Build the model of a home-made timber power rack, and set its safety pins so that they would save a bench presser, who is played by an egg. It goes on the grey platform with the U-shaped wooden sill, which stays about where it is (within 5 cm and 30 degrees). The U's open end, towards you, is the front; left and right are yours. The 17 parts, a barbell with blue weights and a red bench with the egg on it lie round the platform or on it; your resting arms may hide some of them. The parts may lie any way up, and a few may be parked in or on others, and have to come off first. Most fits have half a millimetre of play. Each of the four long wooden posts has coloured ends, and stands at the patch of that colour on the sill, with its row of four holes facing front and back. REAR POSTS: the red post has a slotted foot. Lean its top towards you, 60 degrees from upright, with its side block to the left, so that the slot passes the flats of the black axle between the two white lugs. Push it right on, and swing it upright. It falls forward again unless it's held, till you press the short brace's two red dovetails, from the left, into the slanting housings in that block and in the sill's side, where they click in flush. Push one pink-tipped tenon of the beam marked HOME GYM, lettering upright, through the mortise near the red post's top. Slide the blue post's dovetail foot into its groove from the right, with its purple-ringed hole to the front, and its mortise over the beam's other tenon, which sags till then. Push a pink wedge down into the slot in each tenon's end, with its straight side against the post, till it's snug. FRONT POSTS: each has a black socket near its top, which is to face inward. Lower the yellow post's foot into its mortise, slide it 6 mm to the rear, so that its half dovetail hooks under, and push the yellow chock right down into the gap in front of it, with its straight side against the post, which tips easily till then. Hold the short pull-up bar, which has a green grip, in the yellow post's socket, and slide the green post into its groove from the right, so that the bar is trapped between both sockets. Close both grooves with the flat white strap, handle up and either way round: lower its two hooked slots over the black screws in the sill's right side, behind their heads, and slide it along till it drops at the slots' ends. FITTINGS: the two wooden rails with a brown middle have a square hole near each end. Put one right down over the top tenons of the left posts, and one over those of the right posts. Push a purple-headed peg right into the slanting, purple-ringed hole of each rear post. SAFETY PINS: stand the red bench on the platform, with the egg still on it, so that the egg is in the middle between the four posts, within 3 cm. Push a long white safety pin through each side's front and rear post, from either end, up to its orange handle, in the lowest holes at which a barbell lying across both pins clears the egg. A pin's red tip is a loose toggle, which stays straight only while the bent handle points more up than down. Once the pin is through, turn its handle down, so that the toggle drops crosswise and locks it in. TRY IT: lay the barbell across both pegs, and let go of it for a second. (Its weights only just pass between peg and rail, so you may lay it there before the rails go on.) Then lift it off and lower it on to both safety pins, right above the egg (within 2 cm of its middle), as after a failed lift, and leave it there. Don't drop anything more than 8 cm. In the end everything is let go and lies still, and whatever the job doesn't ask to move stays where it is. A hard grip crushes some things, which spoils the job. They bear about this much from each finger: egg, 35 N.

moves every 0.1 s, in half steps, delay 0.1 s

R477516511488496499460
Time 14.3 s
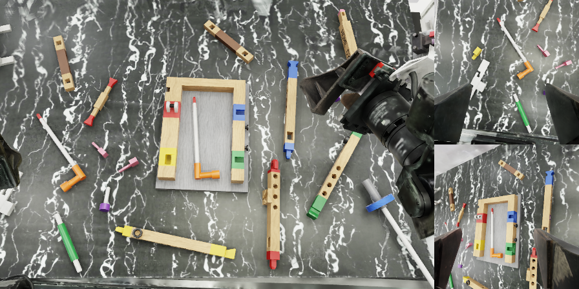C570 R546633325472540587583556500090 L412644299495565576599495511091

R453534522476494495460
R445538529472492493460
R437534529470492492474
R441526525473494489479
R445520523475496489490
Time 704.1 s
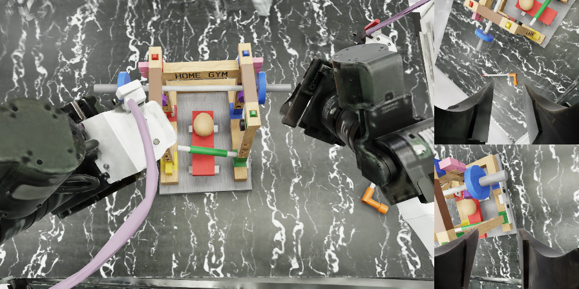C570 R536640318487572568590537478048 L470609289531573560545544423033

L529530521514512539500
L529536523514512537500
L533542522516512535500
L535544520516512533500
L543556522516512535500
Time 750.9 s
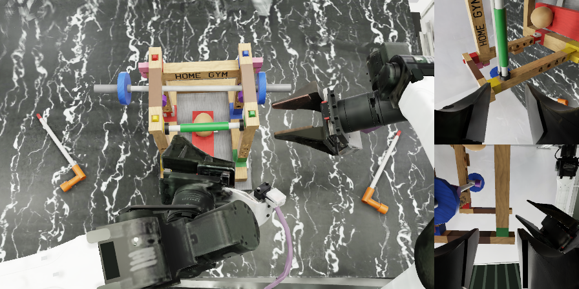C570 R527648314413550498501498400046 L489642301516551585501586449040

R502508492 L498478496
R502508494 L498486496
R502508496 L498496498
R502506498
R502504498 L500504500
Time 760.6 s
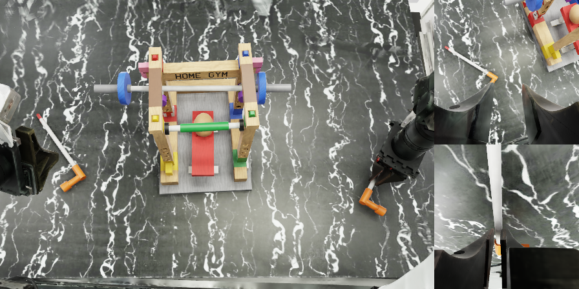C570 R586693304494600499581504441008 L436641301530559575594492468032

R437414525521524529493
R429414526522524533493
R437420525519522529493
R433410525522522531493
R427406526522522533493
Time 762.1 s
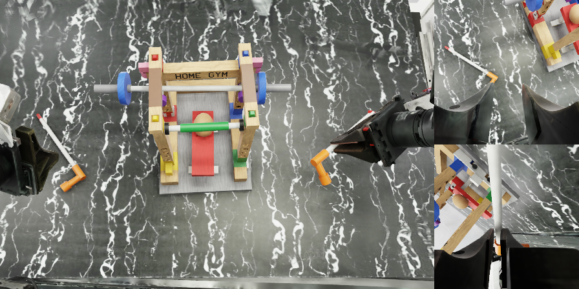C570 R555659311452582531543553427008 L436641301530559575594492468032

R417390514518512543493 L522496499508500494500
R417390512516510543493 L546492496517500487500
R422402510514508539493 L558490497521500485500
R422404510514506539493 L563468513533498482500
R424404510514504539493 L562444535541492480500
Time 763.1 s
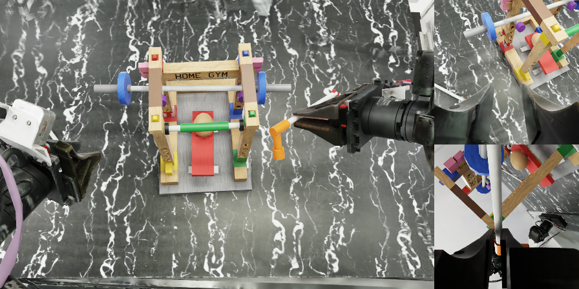C570 R533638314432560542515568429008 L458634300544535583590489457032

R450430509513498527493 L564428535535490476500
R450432509515498527493 L566426531535490474500
R450434511513496527493 L569426527535490472500
R453436512513496527493 L569424523533488470500
R453436514513494527493 L569426521531488470500
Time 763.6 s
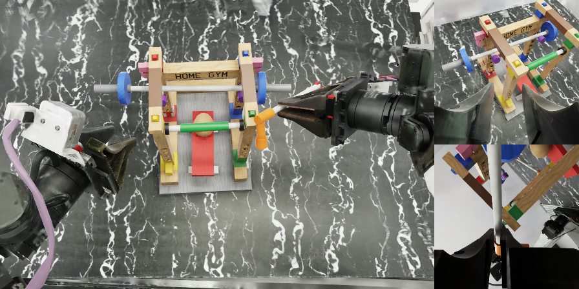C570 R526633317426551544507571430008 L472626303548517586588487454032

R455444518513494527493 L573430516526488469500
R455452520511494527493 L573430514524486467500
R457460522509494528493 L571428510524488467500
R463470526507492528493 L575434508522486465500
R467474526505492526493 L571432508522486463500
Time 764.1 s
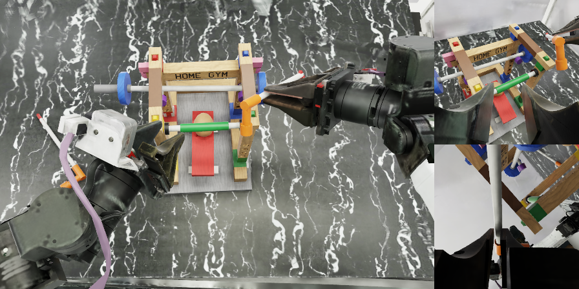C570 R520630321421542545499573431008 L489623303548505588587483454032

R473476525507490524493 L565434509520486465500
R475474517507490522493 L547438510516486469500
R478470507509490516493 L533442516515488473500
R482468499509492514493 L525448517513488475500
R484468495510492509493 L523458519511490479500
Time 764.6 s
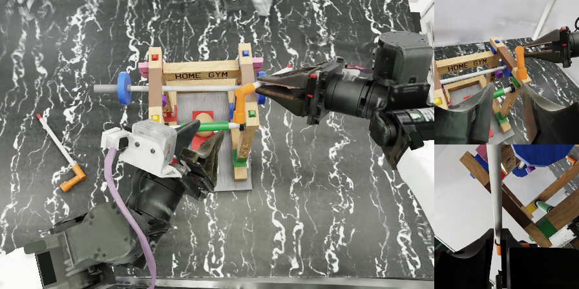C570 R519631325418536544494571430008 L501621304543495590587475457032

R486470495508492508493 L523466515509492486500
R486472493508492508493 L519468513507494488500
R488474495506494506493 L517466511507496488500
R492478496506496506493 L514468509507496488500
R496484498 L516472509507496490500
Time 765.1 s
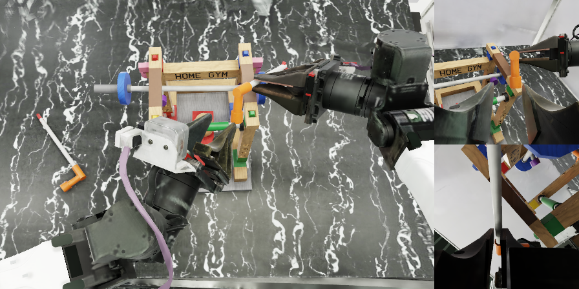C570 R517629324415532542494573432008 L504622306541492591587472459032

R500488500 L516474509505496490500
R500492500 L512472507506496492500
R502494500 L506470506506498492500
R502496500 L502468504506498492500
R502496500 L502468504506498494500
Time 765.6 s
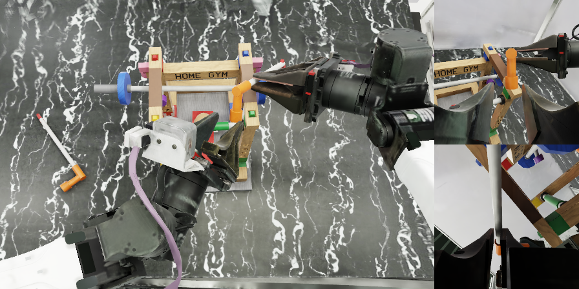C570 R516628324415531542493573432008 L506622306540491591586471459032

R502496500 L502470504506498494500
R502496500 L502470504506498494500
L500476504504498496500
L500486504
hold
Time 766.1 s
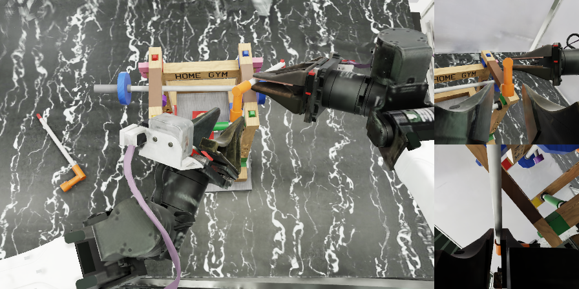C570 R516628324415531542493573432008 L507618307539488591586469459032

hold
L500504502
L500504500
hold
hold
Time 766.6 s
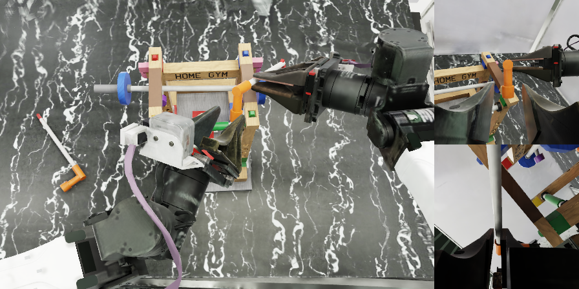C570 R516627324415530542493574433008 L507618307539488591586469459032

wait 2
L503500512
L507496524500502502500
L510496534
L512500533500504504500
L511504523500506504500
L515506517500508504500
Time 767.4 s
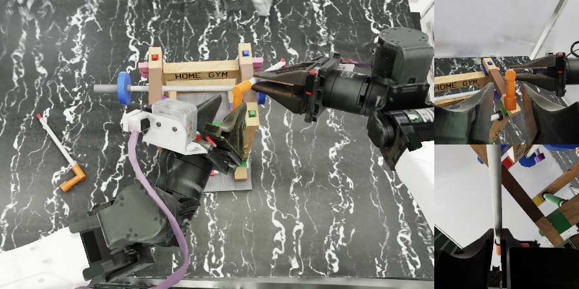C570 R516627324415531542493574433008 L507617312537487592587470461032

L515504515498508504500
L515502515498506502500
L513502515498506502500
L513504515498506502500
L513506517498506502500
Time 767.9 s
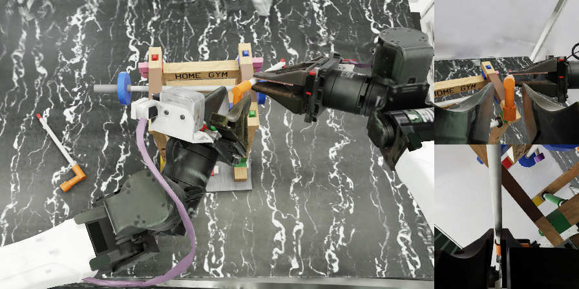C570 R516627324415531542493574433008 L509616314539488591587471460032

L511504513
L508504508
L506504502
L504504502
L504504502
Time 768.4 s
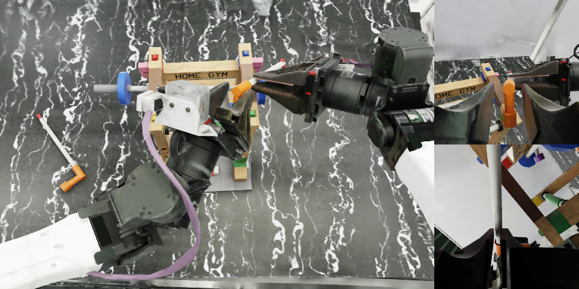C570 R516627324415531542493574433008 L510617315539488591587472459032

L504502502
hold
L502500500500502498468
L500500500500500498468
L498500500500500498480
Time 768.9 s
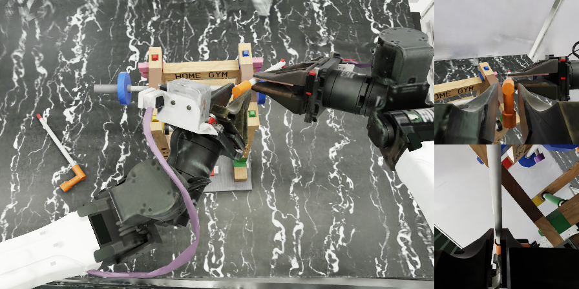C570 R517627324415531542493574433009 L510617316541489591586471458014

L500498498500500498487
L500498498500500498487
L500498500500500498487
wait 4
R500500500500500500514
R500500500500500500511
R500502500500500500510
hold
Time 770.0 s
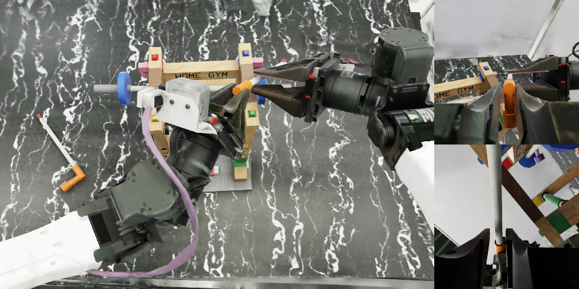C570 R517627324415531542493574433019 L510617316541489591586470458013

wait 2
R512498495
R524494493
R531490484
R537486480
R537482472
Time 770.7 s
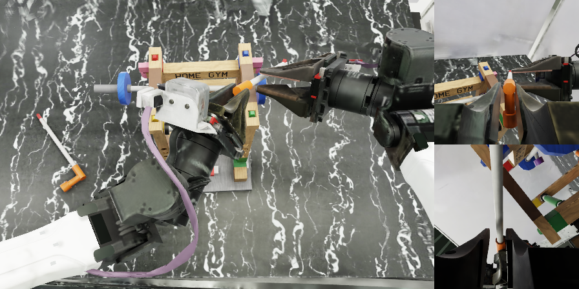C570 R521627324416532545492574433019 L510617316541489591585470458013

R534480468498494502500
R551488469502504496500
R565494473504512492500
R575502478507522486500 L520492491505508514490
R577516484509530480500 L539484482507516526490
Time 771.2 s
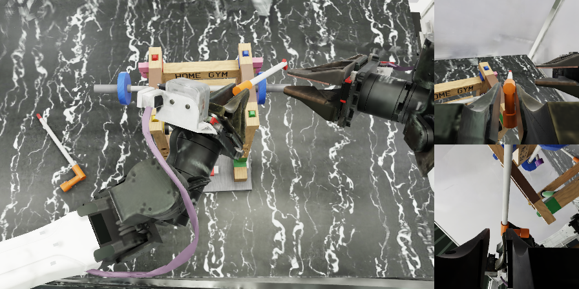C570 R532622321421532552491578438019 L510617316541489590586471458013

R578534490505534476500 L557480475510522538490
R580552492501538474500 L566488467510526546490
R584558494499540472500 L568510458511528554490
R586562494497542472500 L564526455511530558490
R590560489497542472500 L560536453513528559490
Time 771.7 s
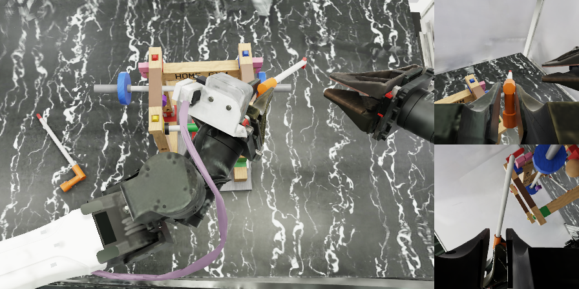C570 R546623319440536572490585449019 L521610311555490583583492445014

R591560485496544470500 L556538451515528559490
R593562479494544470500 L551540447515528557490
R593562475492542470500 L547544446517528557490
R567556483491530478500 L541548446517526555490
R540552490489518489500 L537552444519526555490
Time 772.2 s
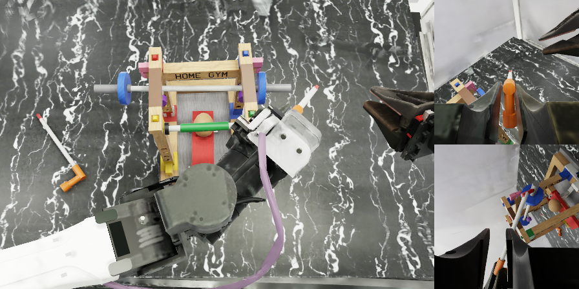C570 R563625315468540586493589455019 L530615303569501572571522433014

R516550497488508497500 L533558442519526553490
R508548500486504501500 L529562442519526553490
R504542500488502501500 L525566443521524553490
R504538500488502501500 L521568443521524551490
R504534500490502503500 L515572443521522551490
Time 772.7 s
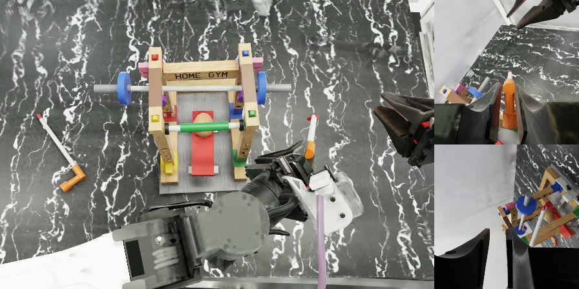C570 R565628315472543586494588454019 L536625292577515562549548427014

R502526500492502502500 L509574443521522551490
R502514502 L501582444523520553490
R500504502 L495592446523520555490
L487600447523518557490
R500496500 L479610451523518559490
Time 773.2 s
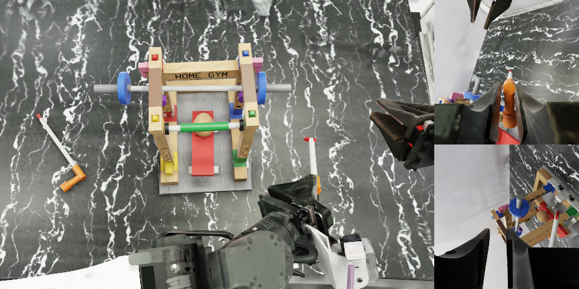C570 R565632315472546584493586450019 L538633281580527553524567430014

R500496500 L472612455523516559490
R500496500 L468610458523516559490
R498496500 L460604462525514559490
R498496500 L456600464527512559490
R500496500 L448596469527512559490
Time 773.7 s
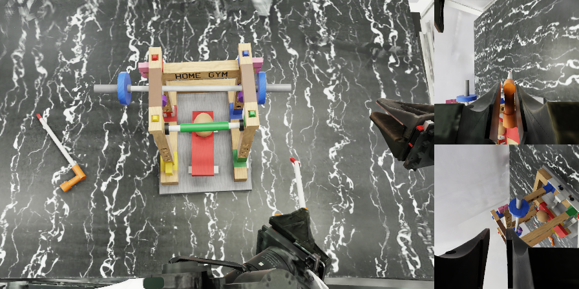C570 R565632315472546584493586450019 L536648272577543546494578438014

R500496500 L445592473527512559490
R500496500 L441588477527512559490
R498496500 L439582481527510557490
L447566489522506547490
R500496500 L448560493522506545490
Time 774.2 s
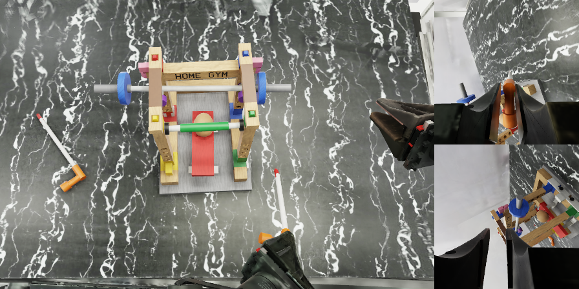C570 R565632315472546584493586450019 L531658266569557545466580450014

L448554497520504543490
L448550497520504541490
L450548499518502537490
L452542500518502533490
L452540502516502533490
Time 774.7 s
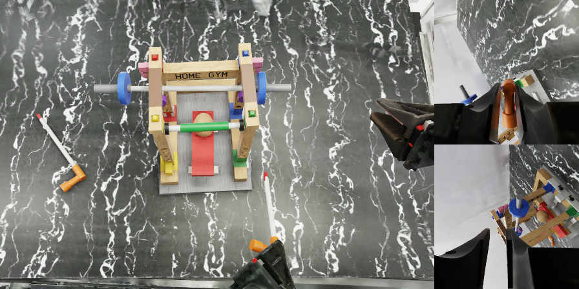C570 R565632315472546584493586450019 L527662264563563545452577458014

L452538502516502533490
L452538500516502533490
L452536500518502533490
L458532502516500529490
L462528506513498523490
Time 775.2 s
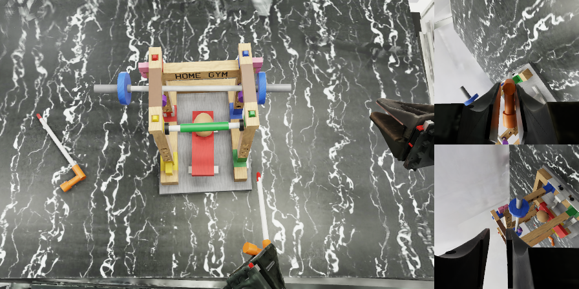C570 R565632315472546584493586450019 L524665262558567545442574464014

L466526508511496519490
L470520510509496516490
L470520508509494516490
L470520508509494514490
L474518507509496512490
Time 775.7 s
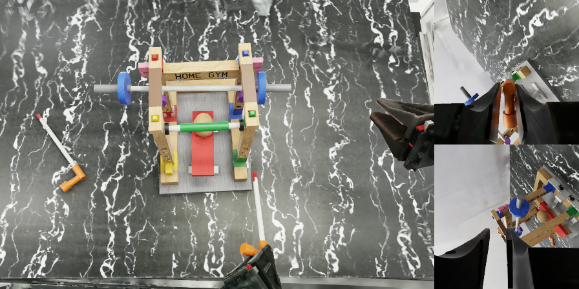C570 R565632315472546584493587450019 L522666263554569548439571466014

L480514505506496510490
L488508503502498506490
hold
hold
L504496500
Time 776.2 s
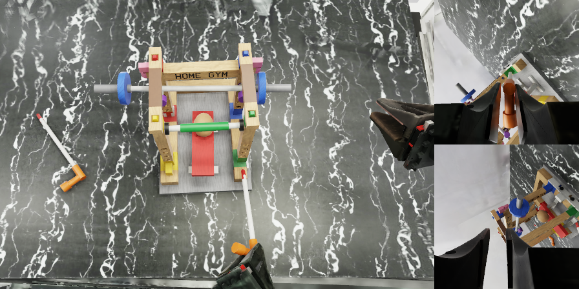C570 R565632315472546584493587450019 L520668263551570550436569467014

L504496500
L504496500
L504496500
L504496500
L504496500
L504496500
L504498500
L507484478514498497490
L510472455528498499490
L516476451536500498490
L516486463540500496490
L504504500542496496490
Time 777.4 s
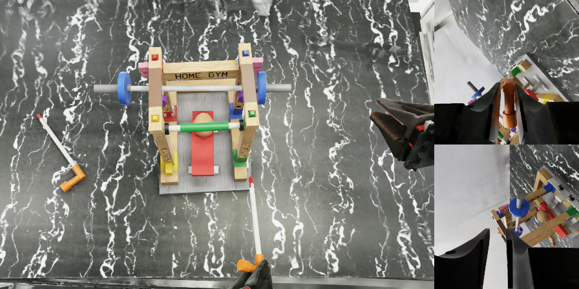C570 R565632315472546584493587450019 L522667254553565555434572478014

L501510522544494494490
L494518534540494498490
L492518534536494500490
L494510530530494498490
L493502528526494499490
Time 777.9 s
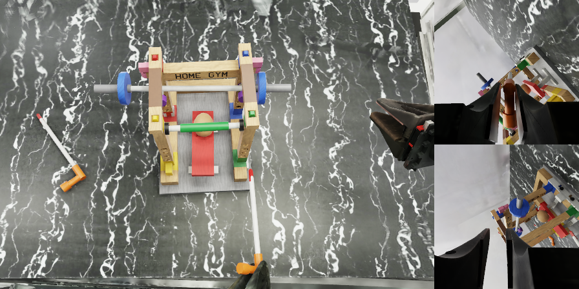C570 R565632315472546584493587450019 L522671258552552568435576492014

L493500528520496499490
L491500528516496499490
L490502531514496501490
L490502533514496501490
L489500527512496501490
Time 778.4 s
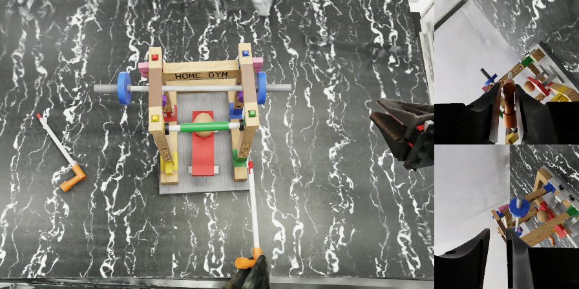C570 R565632315472546584493587450019 L521671261552548571436576496014

L491500520510496501490
L493498514508496502490
L493498512508496502490
L491500512506496502490
L491500512506496502490
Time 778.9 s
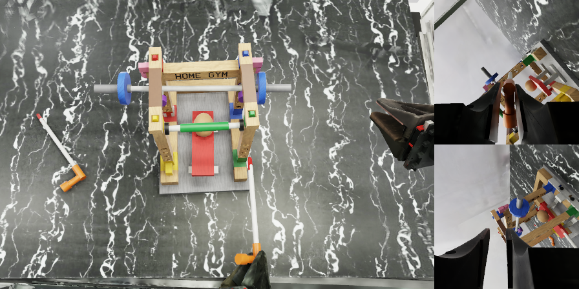C570 R565632315472546584493587450019 L521671262552546572436577497014

L491502512506496502490
L492502508
L496500504
hold
hold
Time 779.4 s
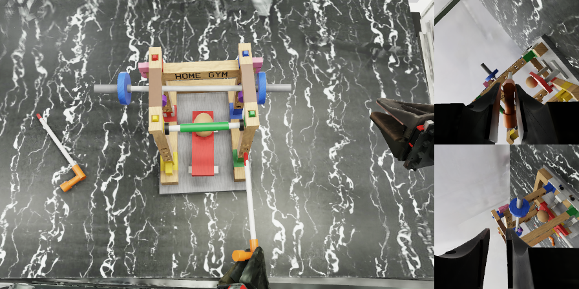C570 R565632315472546584493587450019 L520671264550544574436576498014

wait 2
L500500502
L500496504
L500496508
L499498512
L499498512
L501498512
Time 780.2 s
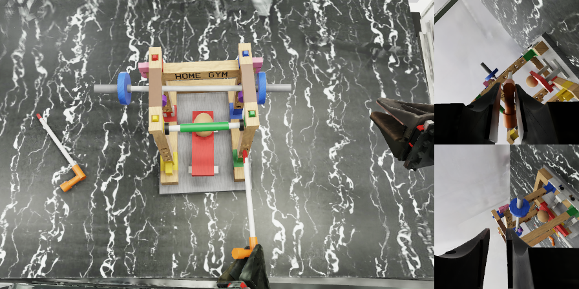C570 R565632315472546584493587451019 L519671266549544575435576498014

L503494510
L505494512
L505494510
L504494506
L502492504
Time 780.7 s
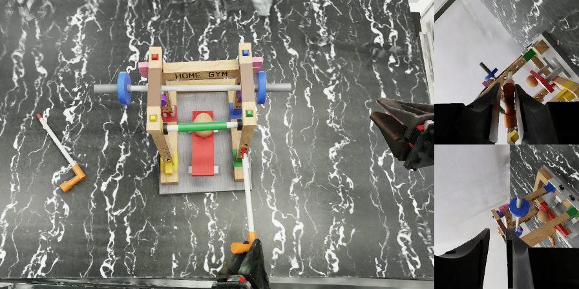C570 R565632315472546584493587451019 L520672268549544575434575498014

L502492502
L502492502
L502492500
L502492500
L502490498496502496490
